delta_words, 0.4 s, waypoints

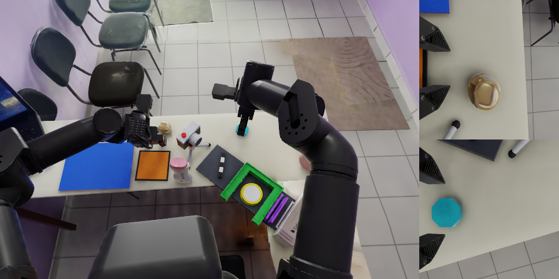R 132 866 493, 0 100 0, 28 0 96, 71. L -216 897 431, 1 97 24, 100 -1 -1, 50. Camera 919, 0 89 45, 100 0 0

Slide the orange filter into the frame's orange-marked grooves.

R open 1 L left 1 down 10 near 1 close 1
